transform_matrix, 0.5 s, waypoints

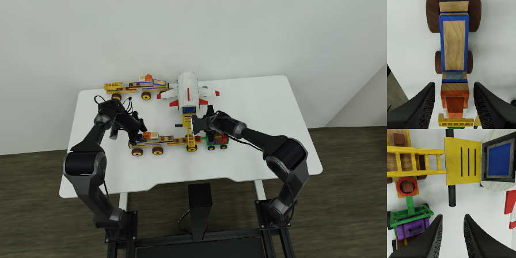R 373 -69 138, 51 14 -85, 86 -5 51, 24. L 339 209 138, -1 -34 -94, 100 -1 -1, 45. Camera -145 19 1007, 50 -3 -87, -7 -100 -1
right matrix: -0.033 0.861 0.507 0.373 0.989 -0.047 0.143 -0.069 0.147 0.506 -0.850 0.138; gripper: 0.024
left matrix: 0.003 1.000 -0.013 0.339 0.939 -0.007 -0.343 0.209 -0.343 -0.011 -0.939 0.138; gripper: 0.045

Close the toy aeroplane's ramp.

right matrix: -0.068 0.866 0.495 0.387 0.986 -0.018 0.167 -0.064 0.154 0.500 -0.852 0.118
left matrix: 0.004 1.000 -0.012 0.339 0.940 -0.007 -0.342 0.209 -0.342 -0.010 -0.940 0.138
